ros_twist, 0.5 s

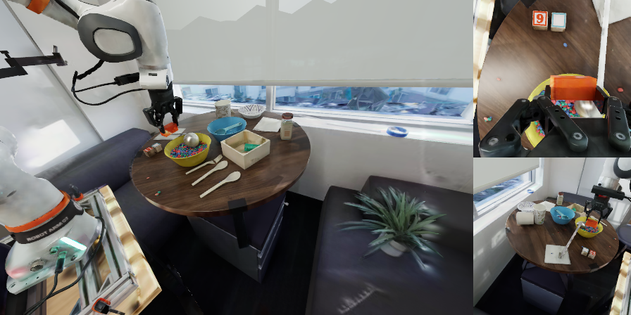R 403 -11 132, -6 22 -97, 98 22 -1, 60. Camera 215 -587 373, 52 60 -60, 70 -71 -10

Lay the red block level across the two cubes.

twist: {linear: {x: -0.067, y: 0.073, z: -0.040}, angular: {x: 0.01, y: 0.00, z: -0.02}}
gripper: {position: 0.020}
